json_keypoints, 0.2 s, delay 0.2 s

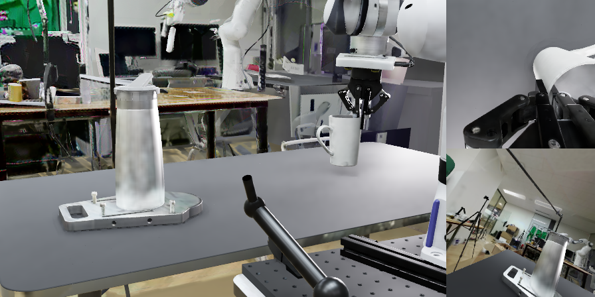R 576 -197 137, 4 5 -100, 71 71 6, 8. Camera -591 623 338, 92 -35 -19, -36 -93 0
{"arm": {"points": [572.0, -202.1, 256.7, 566.7, -206.3, 136.1, 586.2, -186.8, 137.7]}}

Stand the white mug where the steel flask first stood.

{"arm": {"points": [575.7, -204.1, 262.1, 572.8, -206.2, 141.7, 587.0, -192.1, 142.8]}}
